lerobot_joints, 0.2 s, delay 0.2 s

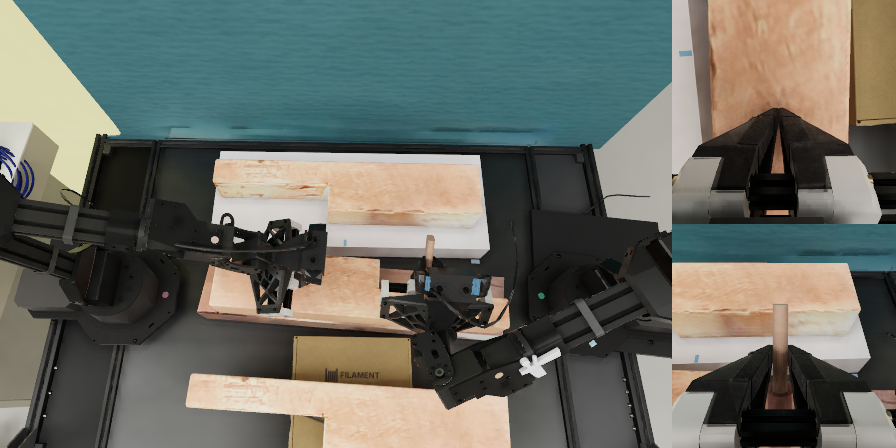R joints 31 9 5 -54 108 115, 9 -108 252, 89 -5 -46, -5 -100 3, 10. L joints 0 -12 36 -2 36 5, 0 86 160, -3 -49 -87, -100 5 1, 0. Camera -182 29 915, 35 1 -94, 2 -100 0
{"right_j1.pos": 30.7, "right_j2.pos": 8.9, "right_j3.pos": 5.5, "right_j4.pos": -54.3, "right_j5.pos": 108.4, "right_j6.pos": 115.4, "right_grip.pos": 18, "left_j1.pos": 0.3, "left_j2.pos": -12.4, "left_j3.pos": 36.4, "left_j4.pos": -2.0, "left_j5.pos": 36.3, "left_j6.pos": 5.1, "left_grip.pos": 0}

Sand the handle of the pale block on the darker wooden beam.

{"right_j1.pos": 38.2, "right_j2.pos": -5.8, "right_j3.pos": 22.9, "right_j4.pos": -50.3, "right_j5.pos": 112.7, "right_j6.pos": 123.4, "right_grip.pos": 0, "left_j1.pos": 0.2, "left_j2.pos": -11.7, "left_j3.pos": 37.2, "left_j4.pos": -1.6, "left_j5.pos": 36.7, "left_j6.pos": 4.3, "left_grip.pos": 0}
